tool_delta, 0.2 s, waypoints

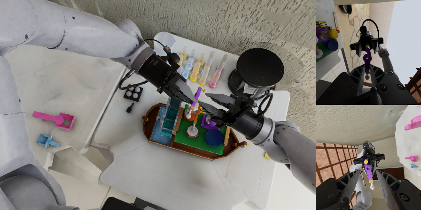R 125 523 237, -89 -24 40, -30 95 -10, 37. L 87 515 225, 76 23 -61, 22 -97 -9, 10. Camera 897, 0 92 39, 100 0 0

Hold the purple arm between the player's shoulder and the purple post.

R499499511500500500499 L500500500500500500490
